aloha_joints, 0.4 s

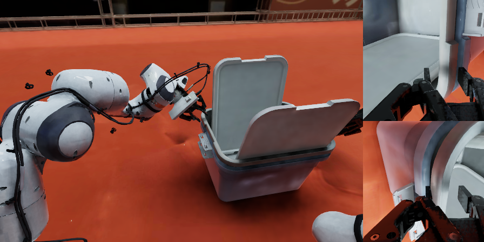R joints -67 7 28 -109 35 96 -55, 492 -595 323, 19 64 -74, -13 77 63, 42. L joints -10 20 -23 -98 -40 140 -15, 611 -63 328, 12 -67 -73, -13 72 -68, 42. Camera -175 43 885, 80 -1 -59, -1 -100 0
[-0.170, 0.353, -0.394, -1.716, -0.706, 2.438, -0.260, 0.48, -1.174, 0.121, 0.494, -1.907, 0.615, 1.684, -0.952, 0.47]

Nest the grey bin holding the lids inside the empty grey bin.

[-0.107, 0.235, -0.378, -1.759, -0.735, 2.330, -0.242, 0.48, -1.199, 0.151, 0.456, -1.756, 0.577, 1.545, -0.927, 0.47]
